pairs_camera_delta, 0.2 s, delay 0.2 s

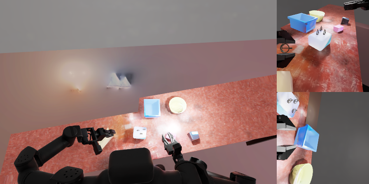R 184 290 1165, -33 -66 67, 94 -32 15, 33. L -181 288 1221, 75 6 66, -52 68 53, 22. Camera 1344, 0 -43 -90

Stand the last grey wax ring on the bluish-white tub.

R: position x=+0 y=+0 z=+0 grip=+1 | L: position x=+34 y=+6 z=-9 rotation rx=-3.1 ry=+6.0 rz=-16.6 grip=-3
